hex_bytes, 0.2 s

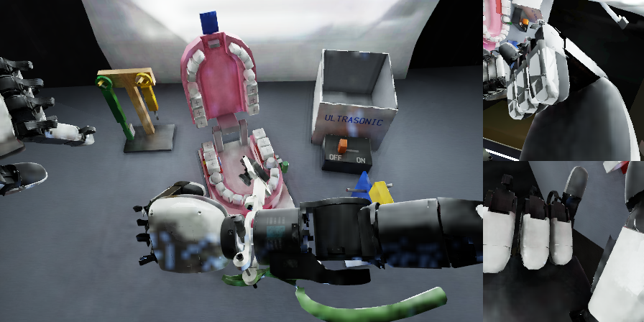R -94 423 197, -25 95 20, 97 24 9, 39, tips 38 105 70, 40 41 77, 25 72 4, 39 72 -9, 54 69 -26. L -235 279 222, 40 92 0, 86 -37 35, 54, tips 28 -109 71, 31 -32 74, 17 -69 6, 32 -69 -7, 46 -70 -20. Camera 485, -4 81 59, 100 5 0

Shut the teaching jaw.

80D81280383873099AA03800800800800800800800800800800800800800800800800800800800800800658800800800800800800800800800800800800800800800
